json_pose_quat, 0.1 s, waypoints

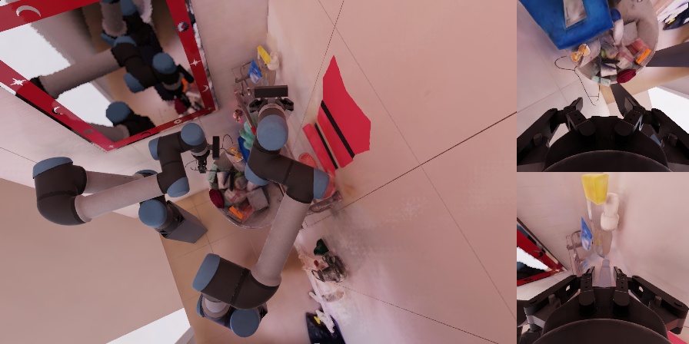R 582 171 680, 52 51 -69, 74 -67 6, 38. L 326 300 312, -2 1 -100, -67 -74 0, 85. Camera 214 -149 1527, 19 20 -96, 72 -69 0
{"right": {"position": [0.582, 0.171, 0.680], "rotation": [0.134, -0.837, -0.381, -0.370], "gripper": 0.038}, "left": {"position": [0.326, 0.300, 0.312], "rotation": [0.003, -0.934, 0.358, 0.012], "gripper": 0.085}}

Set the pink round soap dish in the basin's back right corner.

{"right": {"position": [0.579, 0.164, 0.705], "rotation": [0.142, -0.828, -0.367, -0.400]}}
